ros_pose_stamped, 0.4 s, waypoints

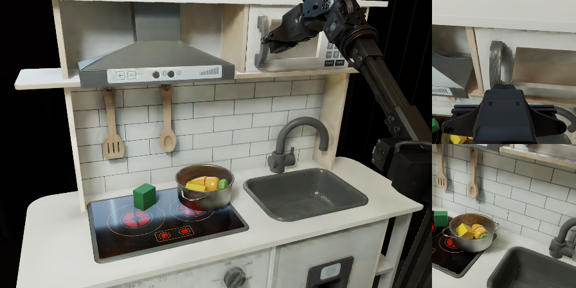R 365 -51 382, 89 2 -45, 3 -100 2, 1. Camera -198 337 466, 83 -40 -39, -42 -91 3
pose: {position: {x: 0.3648, y: -0.0510, z: 0.3816}, orientation: {x: -0.851, y: -0.018, z: -0.525, w: 0.001}}
gripper: {position: 0.0007}

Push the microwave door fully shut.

pose: {position: {x: 0.3718, y: -0.0471, z: 0.3844}, orientation: {x: -0.848, y: -0.018, z: -0.530, w: 0.009}}
gripper: {position: 0.0006}
